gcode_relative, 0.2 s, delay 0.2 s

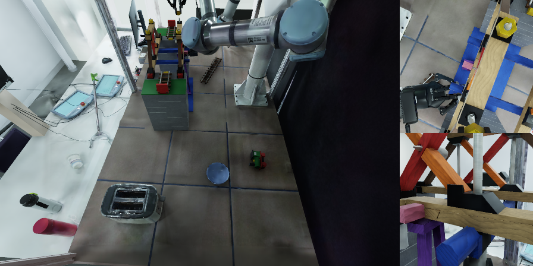R 549 -71 309, 83 53 -18, 54 -84 -1, 20. L 564 -64 587, -1 0 -100, 90 43 -1, 24. Camera 384 1118 1019, 2 -57 -82, -100 -5 1

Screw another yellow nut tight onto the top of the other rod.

T1 G91 G1 X0.0 Y0.0 Z0.0 A0.0 B0.0 C0.0 S0.0
T2 G91 G1 X-0.1 Y-0.1 Z-3.7 A0.0 B0.0 C0.0 S0.4
